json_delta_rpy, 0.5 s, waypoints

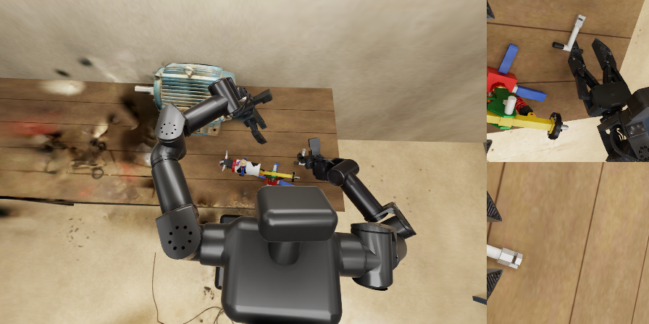R 446 -218 85, 54 5 -84, 24 -97 10, 46. L 450 14 266, -38 -59 -72, -89 1 46, 103. Camera 50 92 1179, 29 2 -96, 8 -100 0

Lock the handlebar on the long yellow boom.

{"right": {"position": {"x": 2.7, "y": -6.6, "z": -14.2}, "rotation": {"roll": 4.6, "pitch": 0.9, "yaw": -20.4}, "grip": 0.46}, "left": {"position": {"x": 0.0, "y": 0.0, "z": 0.1}, "rotation": {"roll": 0.1, "pitch": 0.0, "yaw": 0.0}}}
